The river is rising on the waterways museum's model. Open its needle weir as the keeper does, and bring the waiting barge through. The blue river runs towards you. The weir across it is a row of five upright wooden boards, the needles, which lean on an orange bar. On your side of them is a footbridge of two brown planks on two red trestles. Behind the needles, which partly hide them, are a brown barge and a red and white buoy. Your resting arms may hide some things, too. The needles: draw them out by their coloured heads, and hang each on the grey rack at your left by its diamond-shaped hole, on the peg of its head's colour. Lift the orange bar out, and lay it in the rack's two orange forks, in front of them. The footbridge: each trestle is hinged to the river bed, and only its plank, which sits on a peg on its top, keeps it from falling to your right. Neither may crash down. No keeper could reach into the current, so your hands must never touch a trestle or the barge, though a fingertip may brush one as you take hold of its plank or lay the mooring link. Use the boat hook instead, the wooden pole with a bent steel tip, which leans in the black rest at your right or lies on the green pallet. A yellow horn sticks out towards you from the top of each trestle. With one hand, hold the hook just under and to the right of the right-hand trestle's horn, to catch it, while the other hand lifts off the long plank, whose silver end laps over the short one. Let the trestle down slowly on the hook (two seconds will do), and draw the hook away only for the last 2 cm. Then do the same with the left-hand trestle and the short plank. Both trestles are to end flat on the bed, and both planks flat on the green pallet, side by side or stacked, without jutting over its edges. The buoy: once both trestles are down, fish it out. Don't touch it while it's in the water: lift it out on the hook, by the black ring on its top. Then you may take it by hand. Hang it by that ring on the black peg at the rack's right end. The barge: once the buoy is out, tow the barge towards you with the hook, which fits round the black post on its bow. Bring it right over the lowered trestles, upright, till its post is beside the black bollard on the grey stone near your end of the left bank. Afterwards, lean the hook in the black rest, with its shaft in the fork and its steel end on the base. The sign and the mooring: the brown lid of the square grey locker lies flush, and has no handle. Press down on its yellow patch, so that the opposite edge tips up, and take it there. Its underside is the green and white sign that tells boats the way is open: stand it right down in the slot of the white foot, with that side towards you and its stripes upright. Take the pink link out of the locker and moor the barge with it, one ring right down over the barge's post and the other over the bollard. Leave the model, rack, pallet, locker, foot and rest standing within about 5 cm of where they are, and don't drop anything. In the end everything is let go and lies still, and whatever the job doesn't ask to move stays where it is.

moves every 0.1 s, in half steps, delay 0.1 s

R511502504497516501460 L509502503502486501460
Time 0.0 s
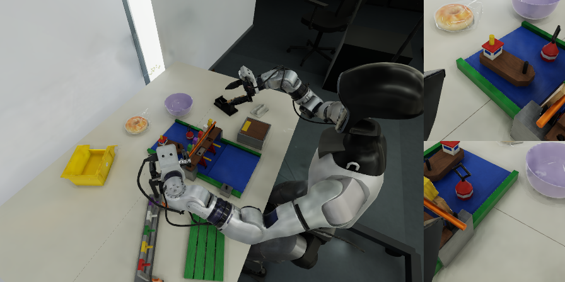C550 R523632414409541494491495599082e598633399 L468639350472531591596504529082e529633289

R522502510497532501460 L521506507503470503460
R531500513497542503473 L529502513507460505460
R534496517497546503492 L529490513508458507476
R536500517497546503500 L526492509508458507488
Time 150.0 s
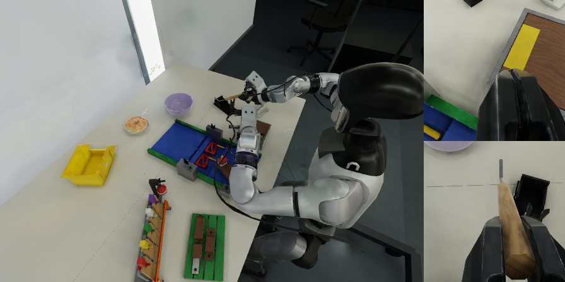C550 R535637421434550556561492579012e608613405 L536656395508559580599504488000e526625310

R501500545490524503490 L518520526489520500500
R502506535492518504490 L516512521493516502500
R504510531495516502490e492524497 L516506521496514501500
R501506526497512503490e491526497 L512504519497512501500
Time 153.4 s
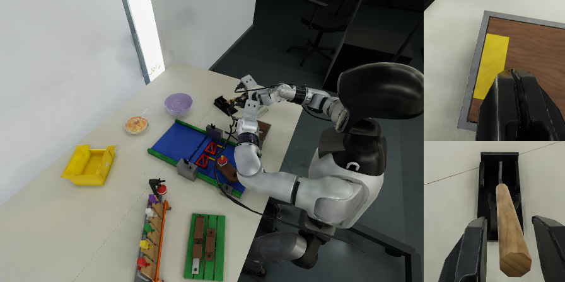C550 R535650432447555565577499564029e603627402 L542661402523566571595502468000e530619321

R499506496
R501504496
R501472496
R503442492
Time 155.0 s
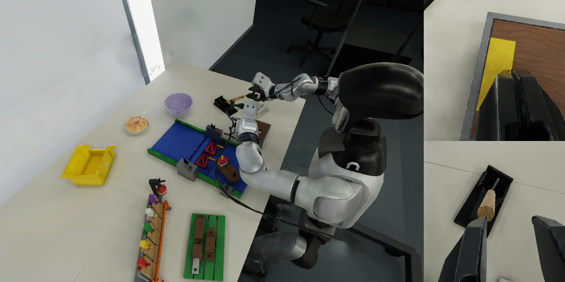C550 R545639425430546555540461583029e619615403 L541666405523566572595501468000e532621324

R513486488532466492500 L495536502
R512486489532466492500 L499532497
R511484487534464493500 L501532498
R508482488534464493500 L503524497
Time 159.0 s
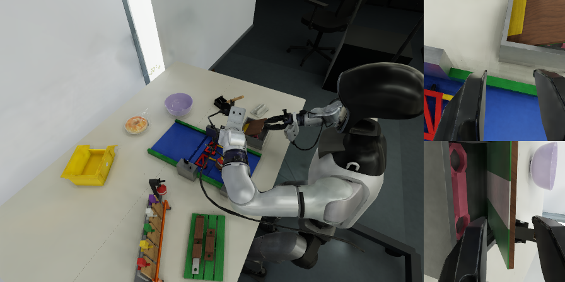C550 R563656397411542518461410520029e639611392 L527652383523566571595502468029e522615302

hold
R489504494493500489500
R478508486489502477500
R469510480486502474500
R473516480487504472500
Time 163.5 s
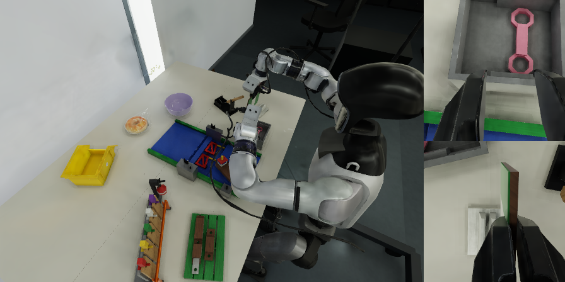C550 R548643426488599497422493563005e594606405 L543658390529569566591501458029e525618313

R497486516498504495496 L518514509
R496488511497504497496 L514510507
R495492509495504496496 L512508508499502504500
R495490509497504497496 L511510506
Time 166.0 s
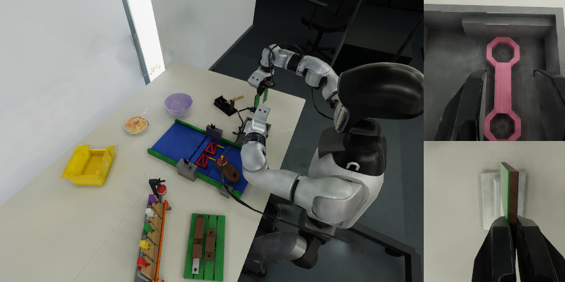C550 R558645435494600492428501569005e592602405 L553671402530571563589503455029e534623326

R507508509 L499528497
R503502503e498492499 L499520497
R504502501e498490499 L501514496
R506504500 L503508497
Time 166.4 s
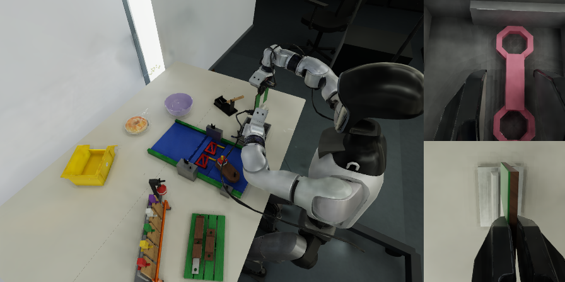C550 R558645436493599492427500569005e592603405 L552673402530571564589503455029e535624326

R508508501 L501508496
R502504501 L501508496
L502508494
L501506496499502497470
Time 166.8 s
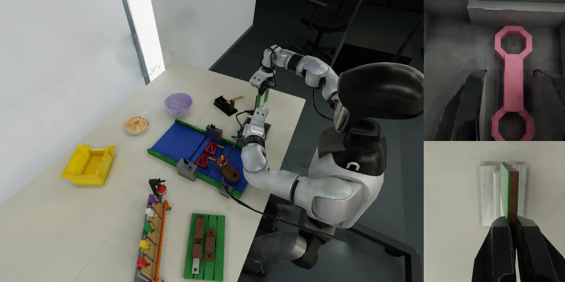C550 R559646436494599492428501569005e592602404 L552674402530571563589502455029e535625326

L503504499501502498470
L500502500500500500483
L500502500500500500489
L499502497500500500489
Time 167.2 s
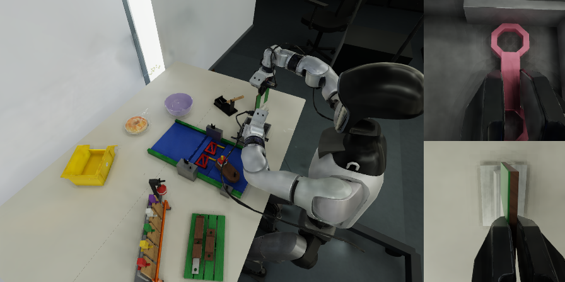C550 R559646436494599492428501569005e592602404 L553674402531571563589502454011e535625326

L501502498500500500489
L501472498
L499444497
L493422483
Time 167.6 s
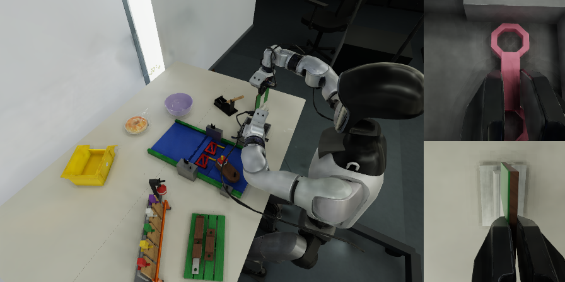C550 R559646436494599492428501569005e592602404 L552671401530572563589503454011e534623324

L486420467
L491446471
L494464464501504498490
L485474448
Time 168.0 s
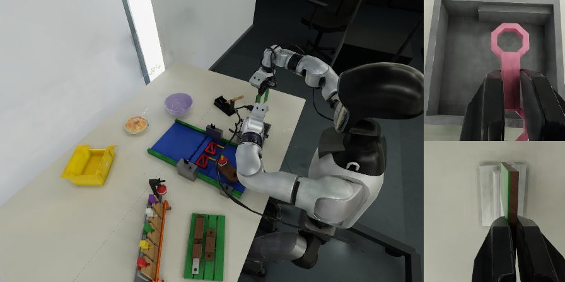C550 R559646436494599492428501569005e592602404 L550663396530572562589502454011e528619319

L473474433
L479480429503504497490
L481480429505506498490
L480482431505506498490
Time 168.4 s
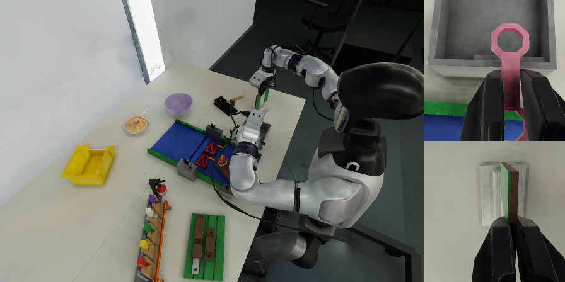C550 R559646436494599492428501569005e592602404 L543661382530573561589502454011e524618308

L482484432505506498490e491502425
L479488433505506498490e497502425
L473488433506504500490
Re499488497 L470488434506504502490
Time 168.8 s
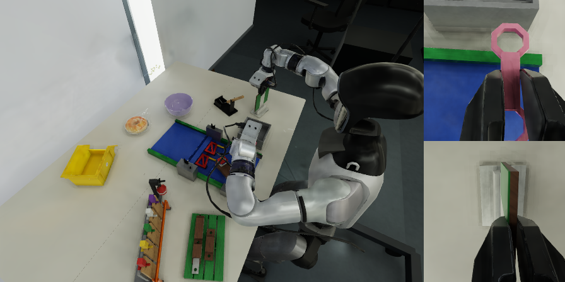C550 R559646436494599492428501569005e592602404 L539661369532573561588500453011e523618294

Re499488497 L473492433506506500490
R504502499 L472494435506506500490
R506506500 L470496434506504502490
L470496434506504502490
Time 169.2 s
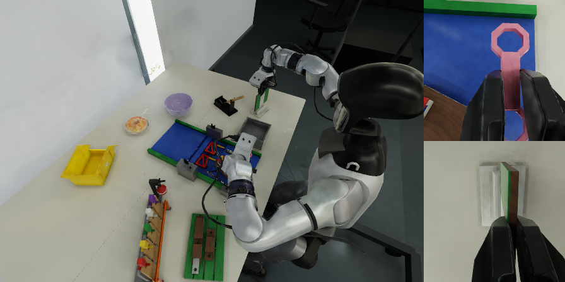C550 R559646436494599492428501569005e591601404 L534662357534572561588500452011e524616282

L472496437506504502490
L481494459506504502490
L482492468506504502490
L481494470
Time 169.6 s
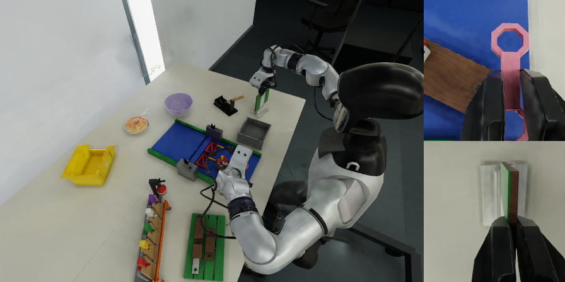C550 R559647436494599491428502569005e591601404 L531662347535571561586501450011e528613273

L478496467
L482496474
L484494479
L485496482
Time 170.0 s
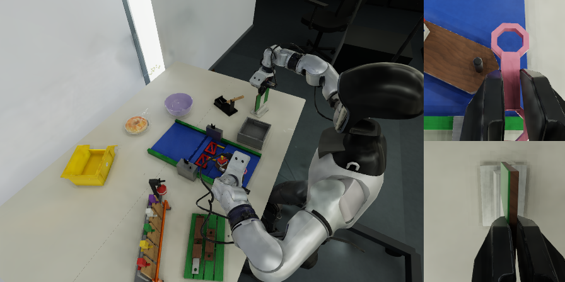C550 R559646436494599492428501569005e591601404 L528663342536571561586501449011e530612269

L486496485
L486496485
L486496485
L486496485
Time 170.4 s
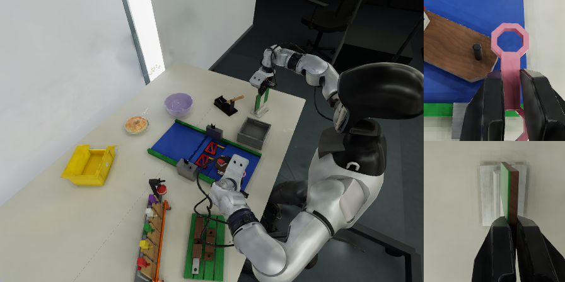C550 R559646436494599492428501569005e591600404 L527663339536571561586501449011e531611268

L489496490
L491496495
L492496497
L492496497
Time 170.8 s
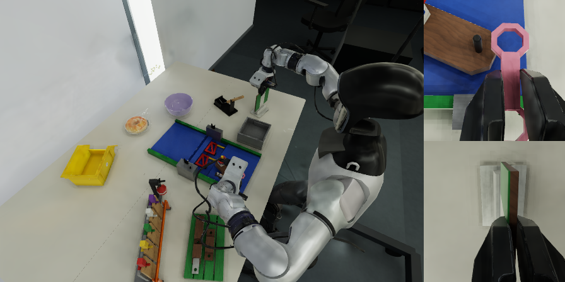C550 R559646436494599492428501569005e591600404 L526663338536570561586501449011e532611267

L492496497
L494496498
L494496498
hold
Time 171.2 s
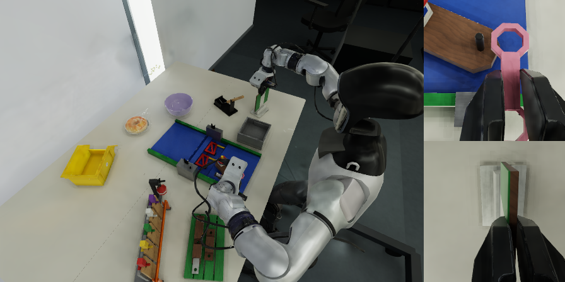C550 R559646436494599492428501569005e591600404 L526663338535571562586502449011e532611267

hold
hold
hold
R500502500 L490504516500504500490
R498504499 L483508530
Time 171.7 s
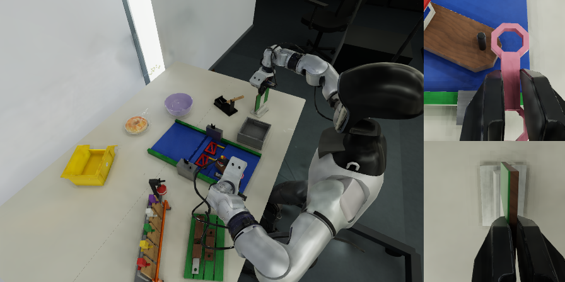C550 R559646436494599492428501569005e591601404 L525662338535570562586502449011e532611267

R499510502499500502496 L478512532500504500490
R501514503497500503496 L482516521
R501520503494500504496 L490516509
R499518502494500506496 L496512505
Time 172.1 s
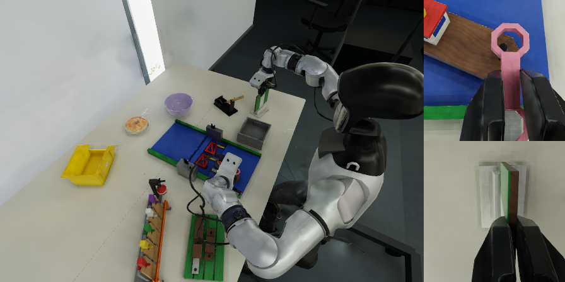C550 R559648437492599491427501569005e591602404 L522665343536570562585502448011e529615272

R500520500494500506496 L499514502
R502520501495502507496 L503520503
R502522501496502505496 L504526501
R502522501494500504496 L501528503
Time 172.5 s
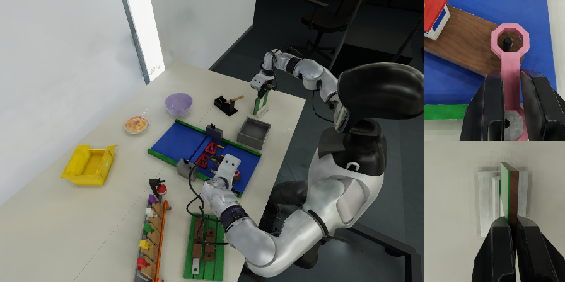C550 R560652437489599487428501569005e589606404 L522667343536570561585502447011e529617273

R501514503 L501530503
R501506503 L501532503
R504504501e504500501 L502522501
R504504501e508496503 L502512501
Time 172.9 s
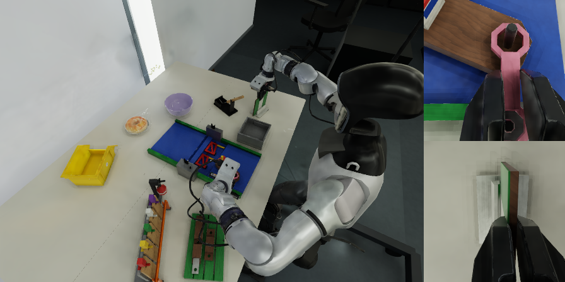C550 R559653437487598486427501569005e587609403 L522672343536570561585502447011e529619273

R506504502501502498518e509494503 L502504501502502501514
R506504502501502498518e511492504 L504502501502502501511
R504502501501500498513e511492504 L504502501500502500509
Re509492503 L503502503
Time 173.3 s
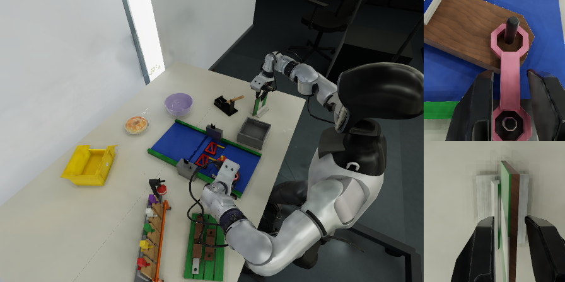C550 R559653437487598486427501569020e587609403 L522673343536570562585503447020e529619273

Re508492503
Re508492503
Re508492503
R504480501e508482503 L500470500
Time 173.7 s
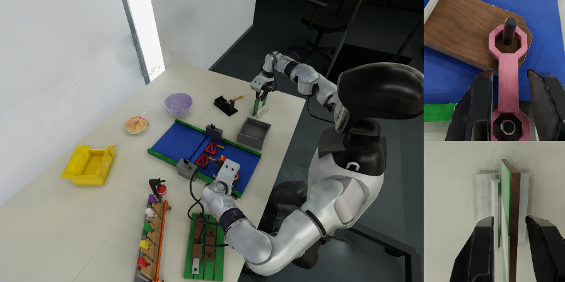C550 R559653437488598486427501569020e587609403 L522673343537570561585502447021e529619273

R505458504e506474502 L500444500
R506430506500500500529 L493412483501500498529
R509418503504502501529 L485396469503500499529
R510444501502502501517 L488426474503500499517
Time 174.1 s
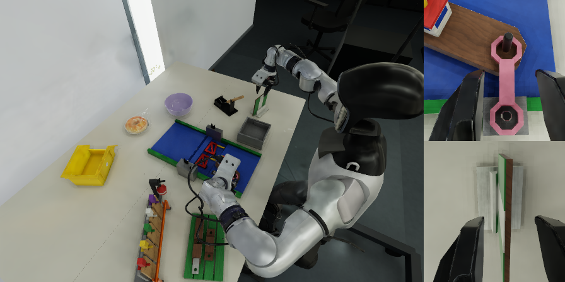C550 R561645439486598488428499569040e588605404 L520663341535571560585503447039e529614272

R504482495e499482497 L499464491
R496502492e482498496 L504490501
R496498499 L499494502
Re491500497 L499496502
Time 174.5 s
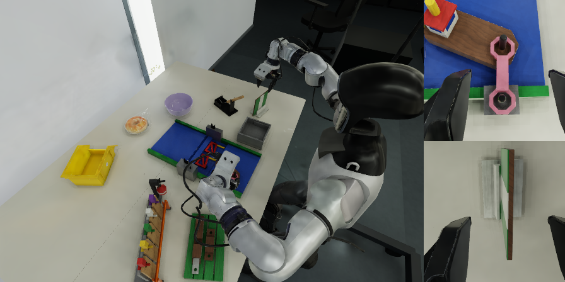C550 R562640438487598488428500570049e591601404 L520657338536571560584503446049e530610269

L499496502
L499496502
R496498499
R496498499
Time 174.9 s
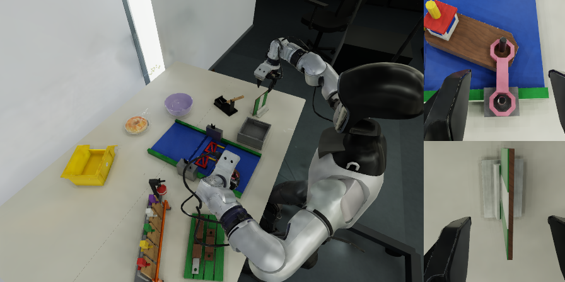C550 R562640438487598488428500570049e590600404 L520656338536570561584503446049e530610269

hold
hold
hold
hold
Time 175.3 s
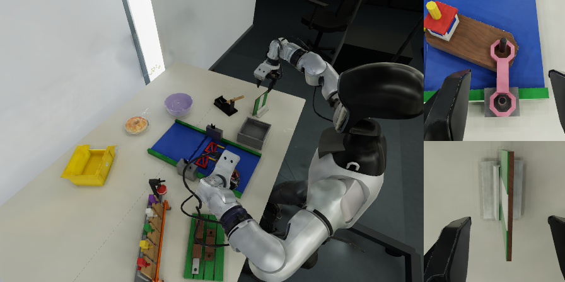C550 R561640438487598488428499569049e590600404 L520656339536570561584503446049e530610269

hold
hold
hold
hold
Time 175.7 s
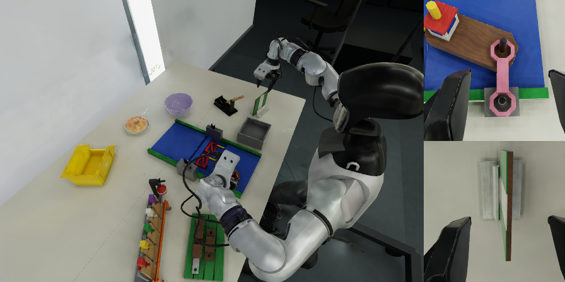C550 R561640438487598488428499569049e590600404 L520656338536570561584503446049e530610269

hold
hold
hold
hold
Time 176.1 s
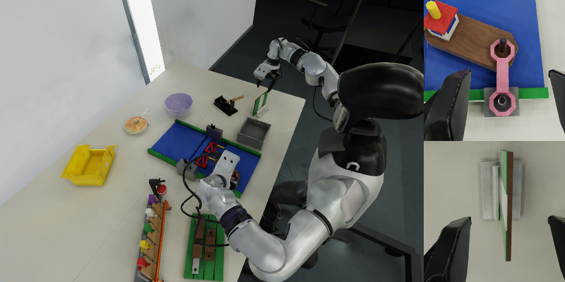C550 R561640438487598488428499569049e590600404 L520656338536570561584503446049e530610269

hold
hold
hold
hold
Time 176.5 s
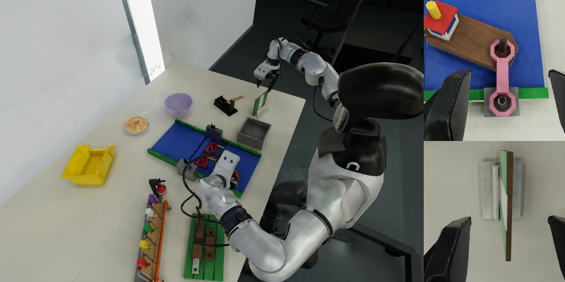C550 R561640438487598488428499569049e590600404 L520656338536570561584503446049e530610269

done
